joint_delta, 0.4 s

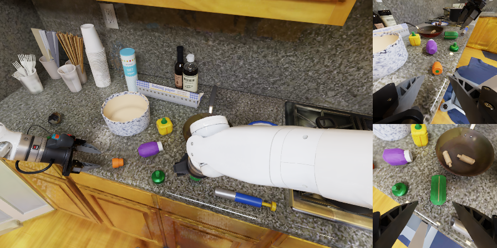R joints 49 -81 -44 -105 170 24 -30, 454 34 78, 37 16 -91, 40 -91 0, 73. L joints -23 -5 39 -71 -61 -7 -72, 433 374 53, 34 -73 -59, -91 -42 0, 54. Camera 87 -15 668, 68 15 -72, 21 -98 0

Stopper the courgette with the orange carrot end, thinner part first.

R406496506550448480483501 L529489520447486500594499
